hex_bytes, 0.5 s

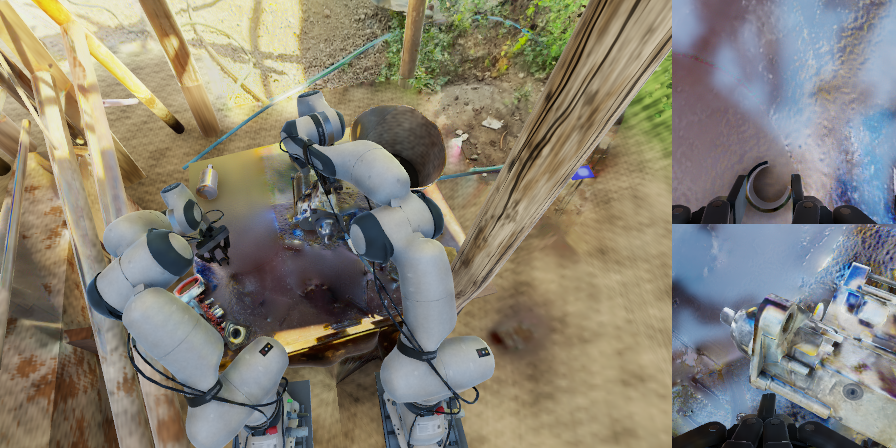R -53 974 804, 12 96 -26, -46 28 84, 0. L -461 1186 653, 25 94 -24, -67 -1 -74, 35. Camera 1209, -2 83 56, 100 3 0

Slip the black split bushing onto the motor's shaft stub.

800800800800800800FF1A816BE62875C3B085FFFF
